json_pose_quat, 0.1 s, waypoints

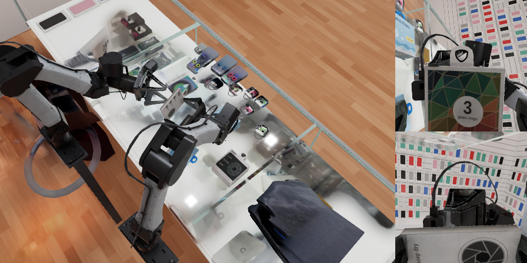R 338 -13 150, -15 98 -13, -98 -16 -15, 94. L 333 47 193, 52 -85 -12, -11 -20 97, 97. Camera -52 -538 1099, 35 38 -86, 73 -68 0
{"right": {"position": [0.338, -0.013, 0.150], "rotation": [0.466, -0.604, 0.448, 0.466], "gripper": 0.094}, "left": {"position": [0.333, 0.047, 0.193], "rotation": [0.618, 0.736, 0.131, 0.244], "gripper": 0.097}}

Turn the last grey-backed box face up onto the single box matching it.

{"right": {"position": [0.340, -0.013, 0.148], "rotation": [0.462, -0.613, 0.445, 0.462], "gripper": 0.083}, "left": {"rotation": [0.618, 0.735, 0.131, 0.246], "gripper": 0.098}}
